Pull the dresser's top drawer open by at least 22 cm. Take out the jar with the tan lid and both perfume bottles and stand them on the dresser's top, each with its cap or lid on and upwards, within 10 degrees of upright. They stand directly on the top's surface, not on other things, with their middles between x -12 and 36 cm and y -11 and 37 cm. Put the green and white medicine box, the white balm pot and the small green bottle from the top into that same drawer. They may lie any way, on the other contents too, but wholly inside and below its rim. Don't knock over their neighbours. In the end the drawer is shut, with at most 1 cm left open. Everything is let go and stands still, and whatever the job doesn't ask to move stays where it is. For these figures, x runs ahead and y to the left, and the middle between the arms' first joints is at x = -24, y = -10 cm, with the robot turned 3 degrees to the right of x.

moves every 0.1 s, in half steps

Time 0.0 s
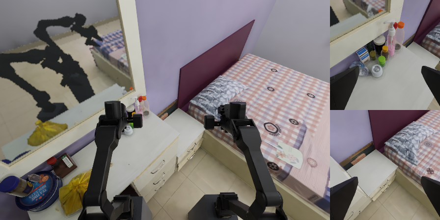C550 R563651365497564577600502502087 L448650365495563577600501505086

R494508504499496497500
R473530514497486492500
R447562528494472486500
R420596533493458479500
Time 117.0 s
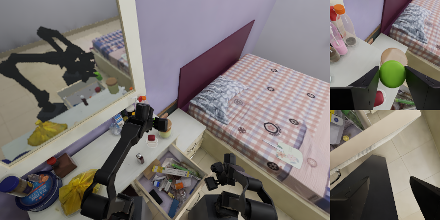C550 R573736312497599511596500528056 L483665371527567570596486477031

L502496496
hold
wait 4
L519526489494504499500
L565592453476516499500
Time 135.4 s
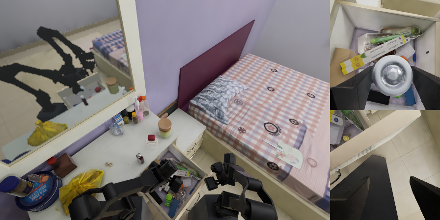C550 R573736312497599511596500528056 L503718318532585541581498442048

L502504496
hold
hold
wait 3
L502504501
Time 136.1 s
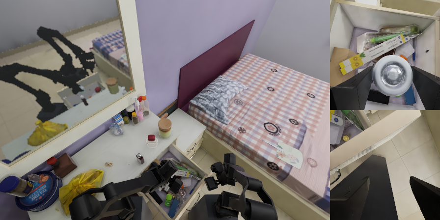C550 R573736312497599511596500528056 L503719317532585541581498441048

L504516502499502502500
L506534501498506504500
L507550499496508505500
L505564498495508506500
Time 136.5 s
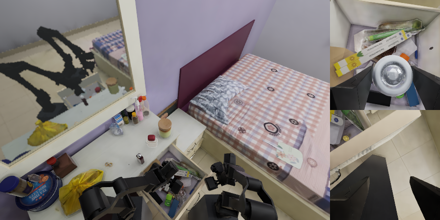C550 R573736312497599511596500528056 L504726318531587539579499439048

L504572495495510506500
L497580492494510508500
L489584486494512508500
L481584480492512507500
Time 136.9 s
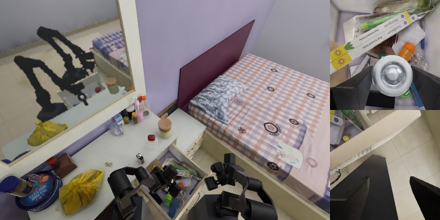C550 R573736312497599511596500528056 L502742316529590532575500433048

L476580475492512507500
L477572474493510505500
L474562472493510505500
L472552471493510505500
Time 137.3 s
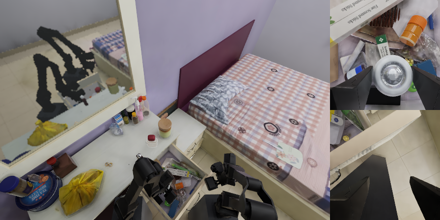C550 R573736312497599511596500528056 L497756310527593526570500428048

L475542474496508505500
L481530480496506503500
L488516488
L494506495
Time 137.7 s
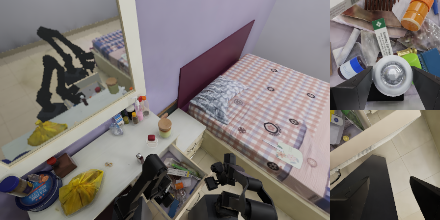C550 R573736312497599511596500528056 L494761308527593523567499426048

hold
hold
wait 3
L500502500
L500506500
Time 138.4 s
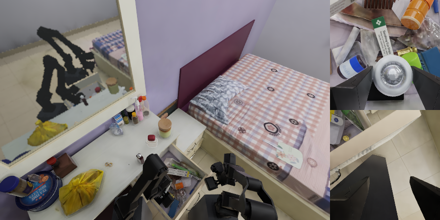C550 R573736312497599511596500528056 L494762307527594523567499426048

L500512500
L500516500
L502516501
L500518500
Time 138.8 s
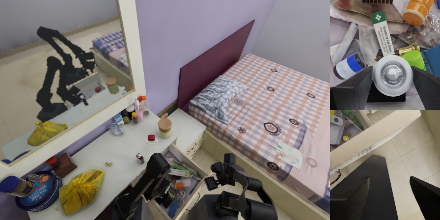C550 R573736312497599511596500528056 L494765307526594523567499426048

L500514500
L502510501
L500504500
hold
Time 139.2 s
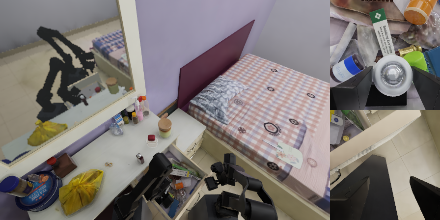C550 R573736312497599511596500528056 L494766307527594523567499426048

L501500503500500500514
L501500503500500500513
L502500501500500500508
hold
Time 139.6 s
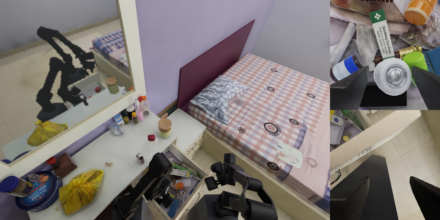C550 R573736312497599511596500528056 L494766307527594523567499426059

hold
hold
hold
L497492501
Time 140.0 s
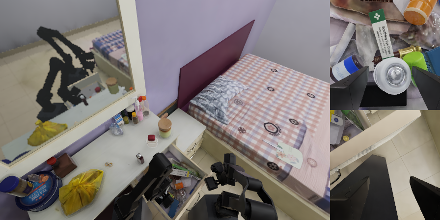C550 R573736312497599511596500528056 L494766307527594523567499426059

L496484500
L495476496
L495472496
L494472495
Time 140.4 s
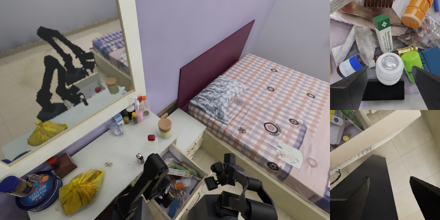C550 R573736312497599511596500528056 L494761307527594523567499426059

L497482496
L497484496
L495482496
L495488496
